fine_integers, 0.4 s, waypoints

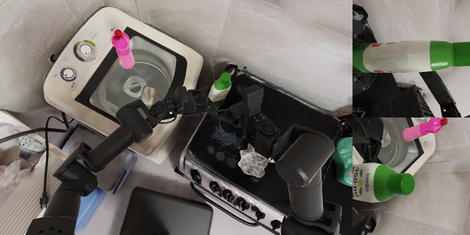R 567 -49 237, 65 55 -53, 64 -76 -1, 108. L 579 -51 157, 56 -81 -18, -82 -57 0, 44. Camera 246 20 899, 27 8 -96, 28 -96 0
56711,-4912,23662,-23358,-8486,-12938,10800,57923,-5086,15681,18089,-9432,15118,4401

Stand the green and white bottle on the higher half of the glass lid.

52424,-9274,27728,-23460,-8516,-12970,10800,57901,-5100,15603,17991,-9405,15203,2799
